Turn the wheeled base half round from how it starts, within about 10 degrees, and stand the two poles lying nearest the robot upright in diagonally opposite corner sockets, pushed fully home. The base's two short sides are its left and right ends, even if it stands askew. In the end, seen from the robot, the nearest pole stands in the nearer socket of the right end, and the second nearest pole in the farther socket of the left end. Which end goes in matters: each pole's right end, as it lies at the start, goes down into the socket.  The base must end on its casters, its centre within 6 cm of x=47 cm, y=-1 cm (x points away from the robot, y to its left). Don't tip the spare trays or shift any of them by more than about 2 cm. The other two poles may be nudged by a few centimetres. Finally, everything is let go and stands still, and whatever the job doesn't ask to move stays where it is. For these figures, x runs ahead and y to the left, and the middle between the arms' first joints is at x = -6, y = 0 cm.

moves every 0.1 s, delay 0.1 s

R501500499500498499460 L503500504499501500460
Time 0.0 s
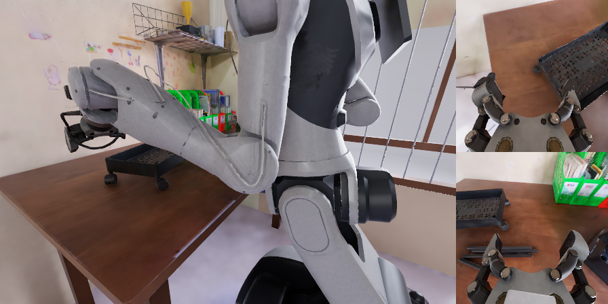C518 R501542497411526537538499592121e627520436 L404539384443558558571499570121e510535337

R501500499501496497460 L506500508497503499460
R503501498502492493460 L513501518494506498460
R504500497503488490460 L518500526492509499466e489497488
R504499498504486490464 L522499531491510499478e485496484
R504498499505487491479 L524501530489511498491
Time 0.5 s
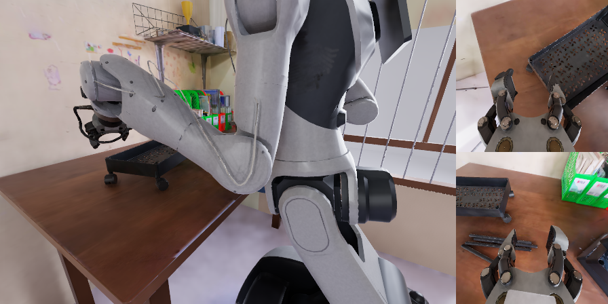C518 R502543495410536526525494597056e629519442 L410539392450565557577504564062e508534335

R503498501504491493493 L518500524492509499500
R502498499503490493500 L516498524493508499500e479494489
R503499498503488491500 L519500527491509498500e472491486
R502498500504491493500 L516500523492509499500
R502498500504490493500 L517500524493509499500
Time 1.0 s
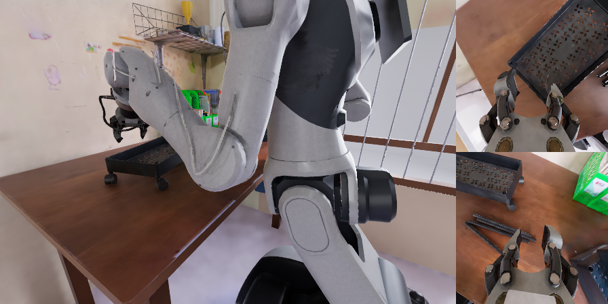C518 R504543494413548510504486599042e631517455 L419540405461575553586509550057e498531330

R503500497503488491500 L520501527491509498500e464484490
R503499501503491493500 L516500524493508498500e461480483
R503499500503490493500 L515501520491509500500
R504501498503488491500 L519501525491509498500
R502500501504491493500 L516501522492509499500e458471497
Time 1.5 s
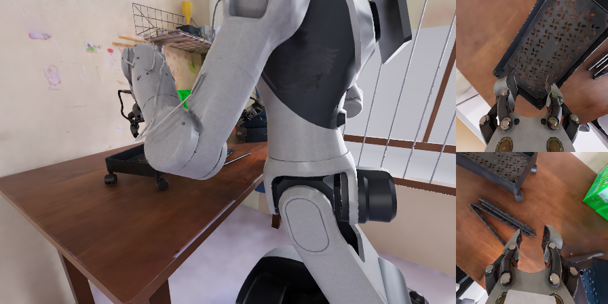C518 R506544492420560496483484597042e631514468 L429540417472584547593511536057e482523327

R502499501504490493500 L514501521491509500500e458467503
R504500498503488491500 L518501525490509499500
R502499501503491493500 L514499521492508500500
R502500500503490493500 L514499522492508499500
R504501499503488491500 L518501525491509498500
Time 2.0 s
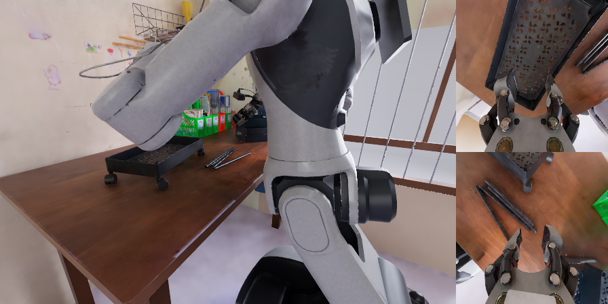C518 R508544491430570486464483592042e628509482 L438541429481591538597512520057e463509332

R503500500504490492500 L514500522493508500500
R503500500504490492500 L515501522493508500500e481472529
R504501498503489491500 L518504526491508498500e482469536
R503501500503490493500 L515502524492508499500
R503501500503490493500 L515504524492507500500
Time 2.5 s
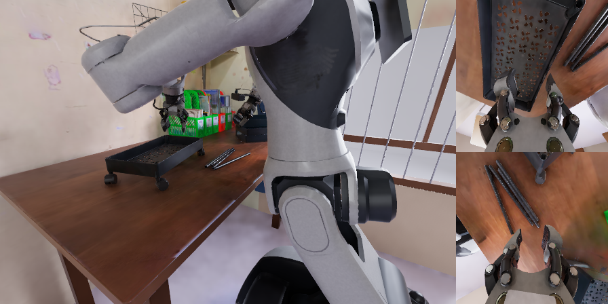C518 R510544490445580477445485582042e622500497 L447543441490596527599510504057e453495347

R504501499503489491500 L519507526492508499500e497480541
R503500500504490492500 L519507526492508498500
R504500501504490492500 L517507526492508499500
R504501500503489492500 L519508526492508499500
R503500502504490492500e481480517 L518507525493507499500e510482540
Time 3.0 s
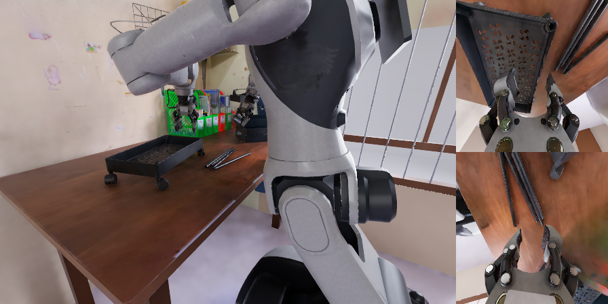C518 R512545488461588472429491570042e615488508 L456546454496599514599506488057e453488366

R501498504503495496500e489498507 L510504515495504499500
R498496501502495498500 L506503512496503500500
R501500499501494496500 L508504512496503500500
R498499498500495497500 L511504513496504499500e507483522
R498498499500496498500 L508503510497503499500e505479518
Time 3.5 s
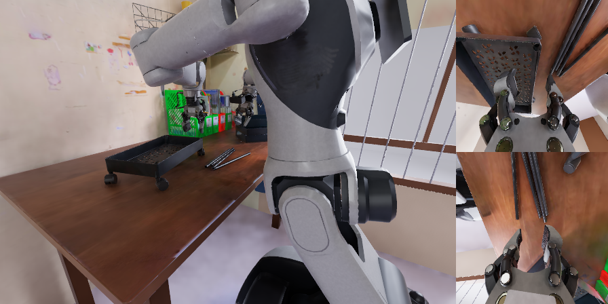C518 R514546489474592472421496561042e609487512 L462549462499600506598502479057e457483380

R498498499500497498500e493498504 L501501508497502501500
R499499499501497498500e494494505 L502501506
L503501505499501500500
R500499501501498499500 L503502504499501500500e503484509
R501500500500498498500 L504502505498502500500e504481511
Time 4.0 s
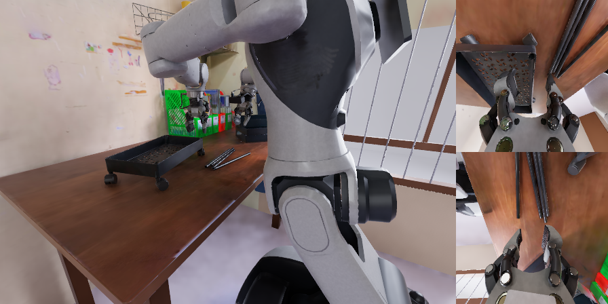C518 R514545488478593472418498557042e605488513 L465550465500600502597500476057e460478386

R500500499500497498500 L499500504498502502500
Re496494504 L501501504
Re498492503 L501501502
R500499502 Le502492504
Le501492503
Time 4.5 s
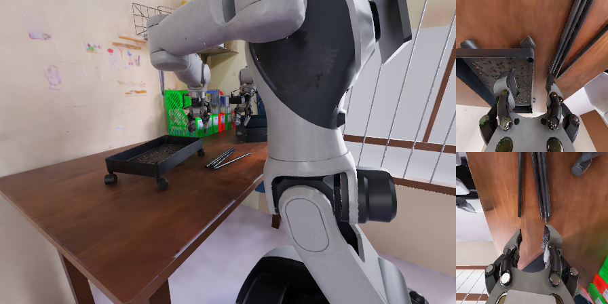C518 R514545488481594471416500554042e604488514 L466551467500600501597500474057e461474389

L498499500
hold
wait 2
L499510496499501500500
L498518491
L498520489500501500500
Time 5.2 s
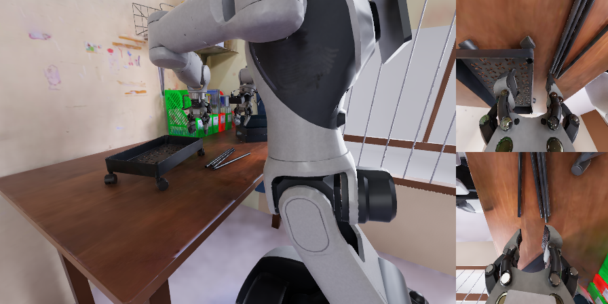C518 R514545488481594471416500554042e604488514 L465553466499600500596501474057e461472389

L498512492e497494497
L499510495e499492501
L496509496
L499510497
L500509498499501500500
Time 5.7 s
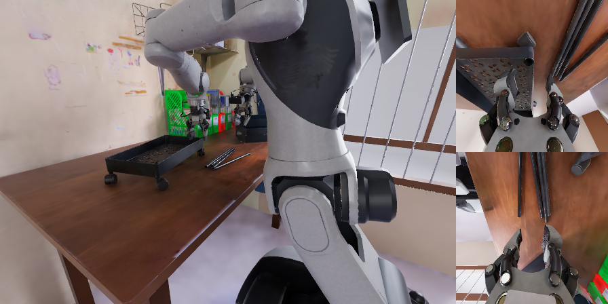C518 R514545488481594471416500554042e604487514 L465559463499600500596501473057e460472388

L500508498
L500508498e501495502
L499508498e501494502
L497506498
L499504499
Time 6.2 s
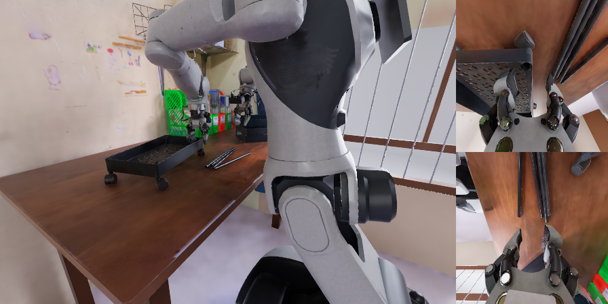C518 R514545488481594471416500554042e604487514 L465563462500600500596500472057e460472389

hold
hold
hold
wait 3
L499500500500500500460
L499500500500500500460
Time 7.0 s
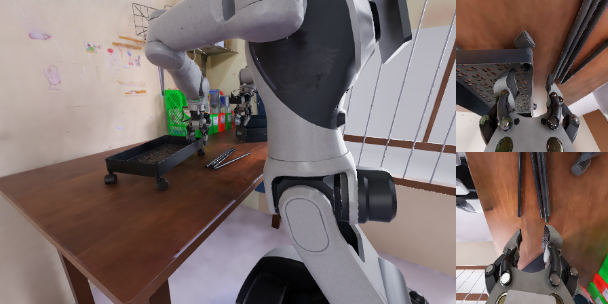C518 R514545488481594471416500554042e604487514 L465563462499600500596500472051e460472389

L500500500500500500460
L500500500500500500475
L500500500500500500489
hold
hold
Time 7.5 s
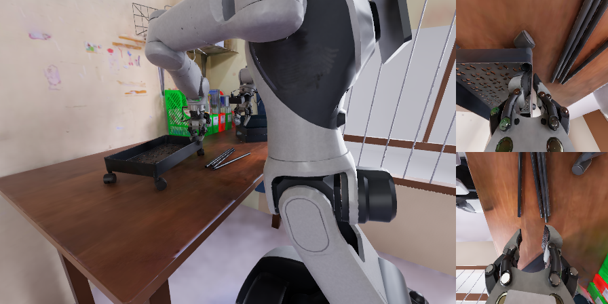C518 R514545488481594471416500554042e604487514 L465563462499600500596501472003e460472389

hold
L501500498500503500498
L502500496500505500498
L502500490500511500498
L502500486500516500498
L501500483500518500498
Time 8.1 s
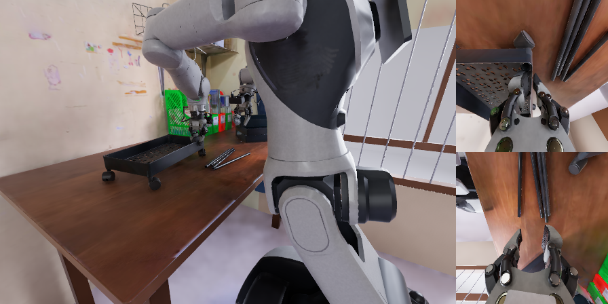C518 R514545488481594471416500554042e604487514 L466563460500600500592500461003e459471387

L500500482500518500498
L497500480500518500498
L496500479500519500498
L494500479500519500498
L492500479500519501498
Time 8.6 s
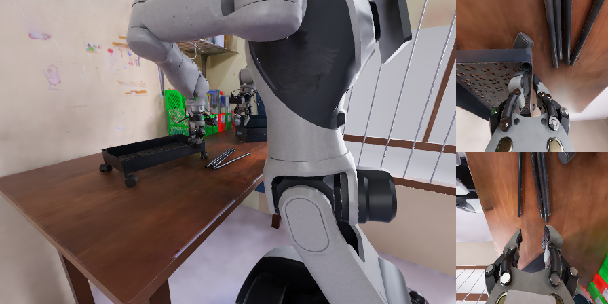C518 R514545488481594471416500554042e604487514 L465564451500600500573500432003e454468379

L490500479500519501498
L488500478499519500498
L486500478499518500498
L485500478500518501498
L486500478500518500498
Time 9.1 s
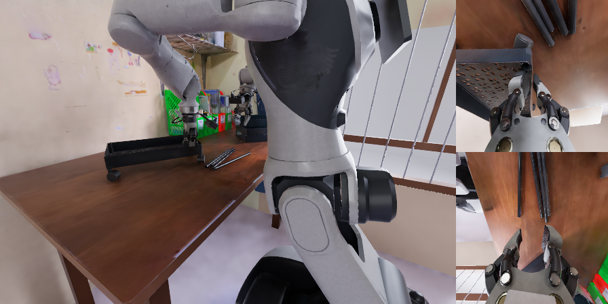C518 R514545488481594471416500554042e604487514 L460564440500600500545500411003e450465371

L486500478500518500498
L487500479500518500498
L489500479500518500498e497477489
L487500479500519500498
L483499477499519501498
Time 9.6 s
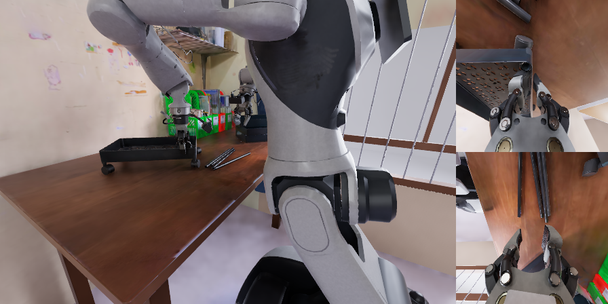C518 R514545488481594471416500554042e604487514 L454564430500600501512501401003e447461362

L481499479499518501498e500481492
L481500481499519501498e502478496
L479500482499519501498
L477499483499518501498
L475499485499518501498
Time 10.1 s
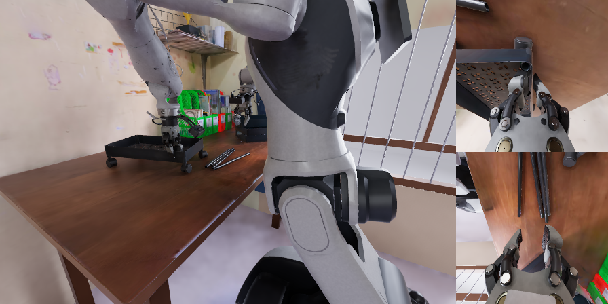C518 R514545488481594471416500554042e604487514 L446564421501600501476501403003e448451359

L474500486499518501498e506481508
L473500489499518501498e506484509
L471499489499518502498
L471500493499518502498
L471500495499519501498
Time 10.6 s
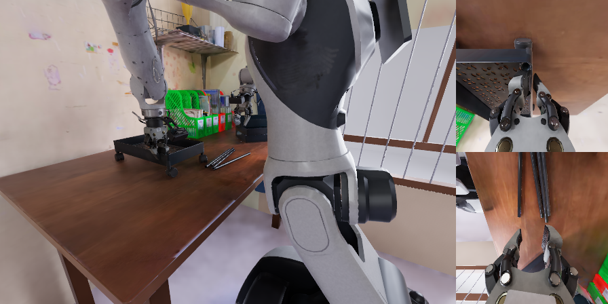C518 R514545488481594471416500554042e604487514 L433564416501600501445501417003e449445361

L471500498499519501498
L471500499500518501498
L474500501500518501498
L476500502500517501498
L481500504500518501498
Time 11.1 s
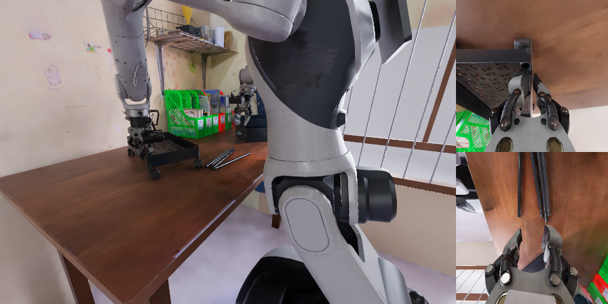C518 R514545488481594471416500554042e604487514 L420564416501600501419501442003e450447365

L484500505499518501498
L486500507499518501498
L488500508500518501498
L489500510500518501498
L489500512500518500498
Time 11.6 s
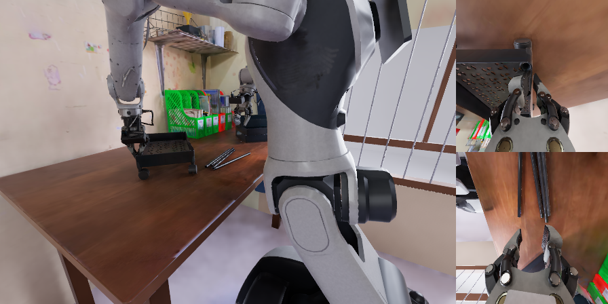C518 R514545488481594471416500554042e604487514 L413563419501600500404501473003e451450370

L491500515500519500498
L491500516500518501498
L493500517500517501498
L494500516500515501498
L496500513500511501498
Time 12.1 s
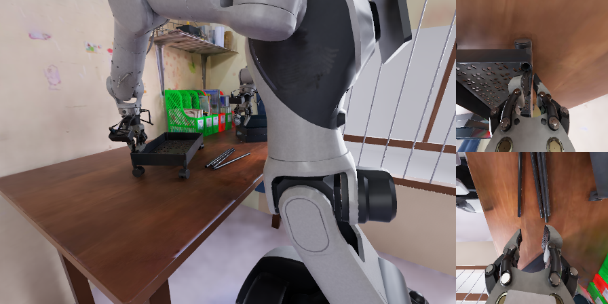C518 R514545488481594471416500554042e604487514 L410563426501600500400501506003e453456376

L497500510501509501498
L498500509501508500498
L499500508500506500498
L499500509500505500498
L499500508500506500498
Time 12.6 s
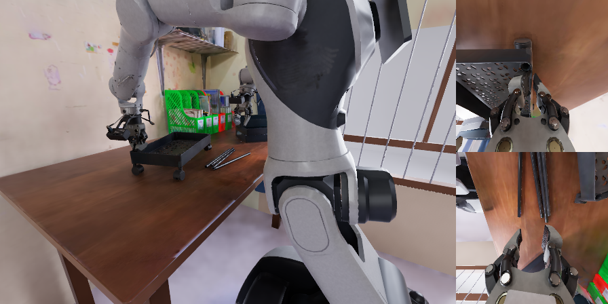C518 R514545488481594471416500554042e604487514 L409563431501600500402501521003e454459380

L499500505500503501498
L499500504500503501498
L500500505500504500498
L499500503e504500507
Le503498505
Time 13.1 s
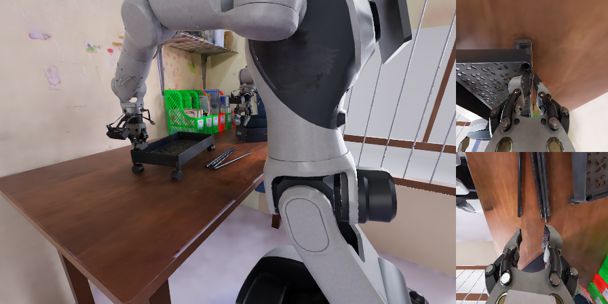C518 R514545488481594471416500554042e604487514 L409563434501600500404501528003e455462382

hold
hold
R500500500500500500484 L500500500500500500540
R500500500500500500484 L500499500500500500540
R500501499500500500491 L500493500500500500540
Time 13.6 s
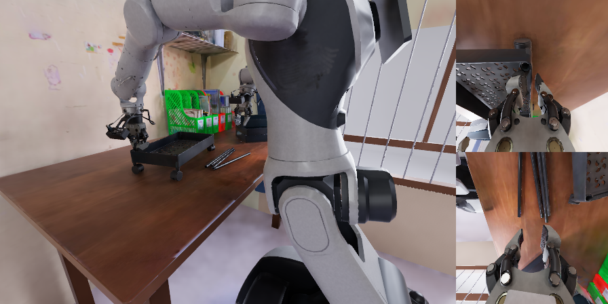C518 R514545488481594471416500554032e603488514 L408563434500600500404500528021e456460383

R499501498 L500488500500500500525
R497503494501498499500e494499503 L500477496501498500513
R494505491e490502503 L501468491501496500505
R490505488501497500500 L502472479500491500500
R489506486501497500500 L503480471500487500500
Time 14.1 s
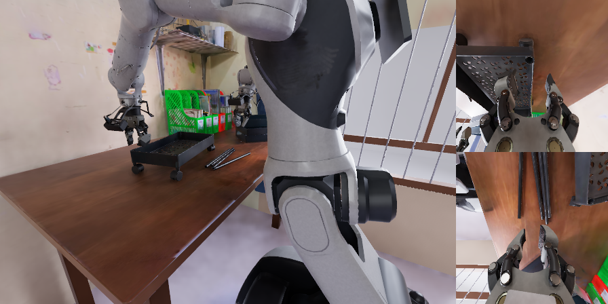C518 R513547486483595472415500553027e601488515 L409554431500600500403500523055e455452379

R492505488 L504490476500491500500
R491506487500497500500 L503492476500491500500
R489508484502496499500e481505503 L505494470500487499500
R489507484501497500500e483500505 L502494471500488499500
R489505486501496500500 L503494471500489500500
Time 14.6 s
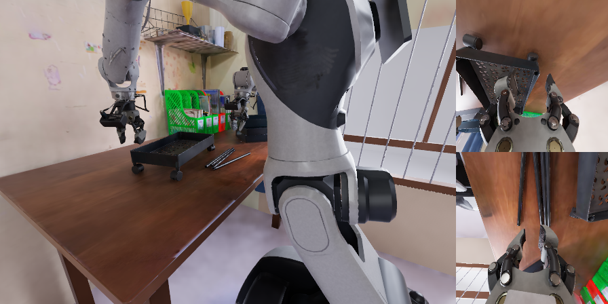C518 R508551479486595474413500548027e593494515 L410550417500600500400500502056e454440369

R488507485501496500500 L504493468500487500500
R489507485501497500500 L504494472500489499500
R490508485501497499500e481501502 L504494472500489500500
R488509483501496499500e477499503 L505494468500486500500
R489506487501496500500 L504494473500488499500
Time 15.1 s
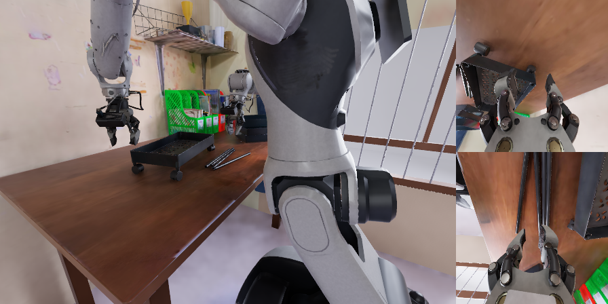C518 R504555472488596476410500544027e585496515 L412547402500600500402500481056e454432358

R489506485501497500500 L504494473500489500500
R489508484502497499500 L504494468501487500500
R491507484501496499500e479496502 L504495472501489499500
R491506486501497500500e480491503 L503494473500488500500
R490505491502497500500 L504493472500487500500
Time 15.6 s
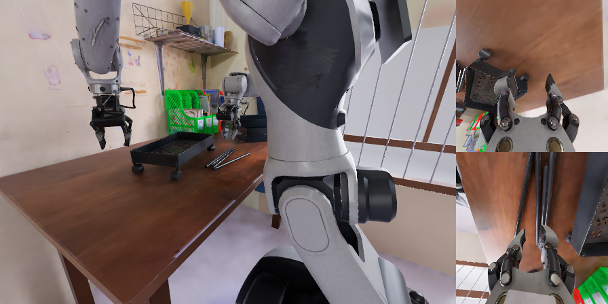C518 R499559465491597477408500538027e575498515 L414544387500600500408500460056e455427347

R491504490 L504494472500489500500
R494504492 L503496478500491500500
R496503495501499500500e489490503 L503497483501492500500e503498480
R497503495e489486504 L503497485501493500500e503499482
R496500498 L503497488500495499500
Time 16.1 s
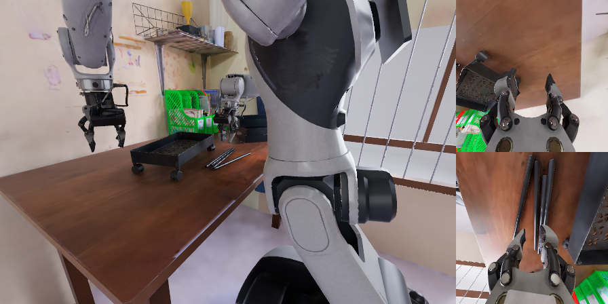C518 R497561461492597478407500536027e569496515 L415542376500600500417500444056e458424337

R497500498 L502497491500496499500
R498501498500499500500 L501498493500497500500
R498501498e494491502 L501499495
R498501498e493488503 L501499496500498500500
L501499494501497500500
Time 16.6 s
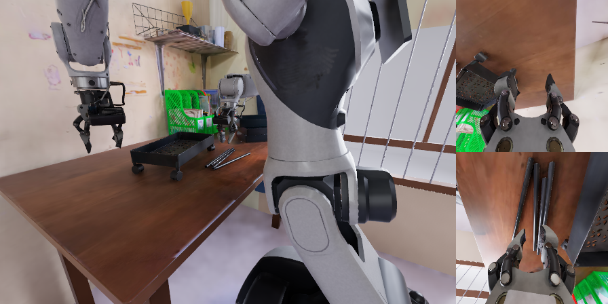C518 R496561460492597479406500535027e567493516 L416541372500600500420500440056e459423334

R498500499 L502499494501497500500
R498501498 L501499495
R499501498 L501499498
Re496495501
Re496495501
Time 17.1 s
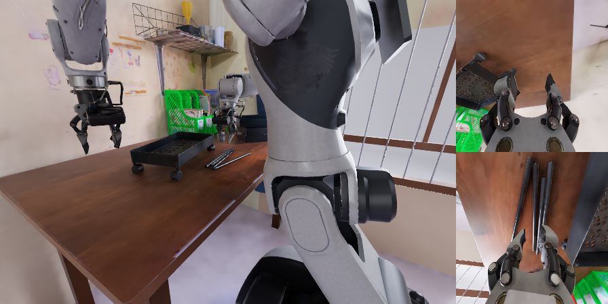C518 R495561460492597479406500535027e566491516 L416541369500600500422500437056e460423331

hold
hold
hold
R502508505506500497500
R504517510511501495500
R505524510512500495500
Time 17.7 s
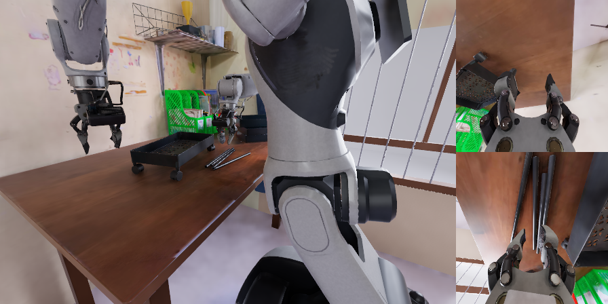C518 R496564462494599485407500536027e564490516 L417541369500600501422500437056e460423331

R505525509511500495500
R505523506509500496500e481496496
R503514502505500498500e485489499
R500510503
R498511502
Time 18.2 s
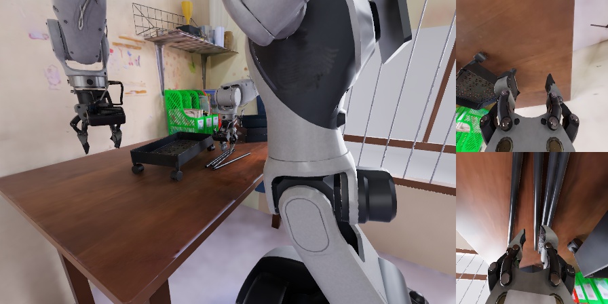C518 R498573465500600499407500537027e556490514 L417541369500600501422500437056e460423331

R500512500
R501510499e493495499
R501509499e492493500
R499507502
R499507501
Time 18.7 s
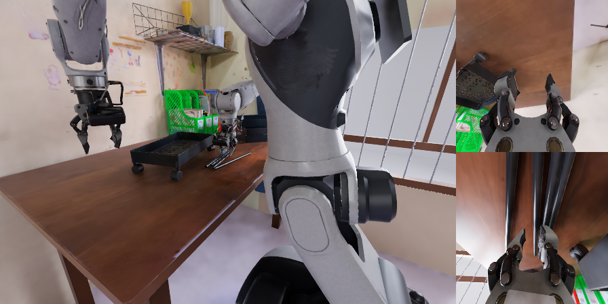C518 R498578465500600500407500537027e554489514 L417541369500600501422500437056e460423331

R500507500
R501506499
R501503499
Re496496500
Re496496500
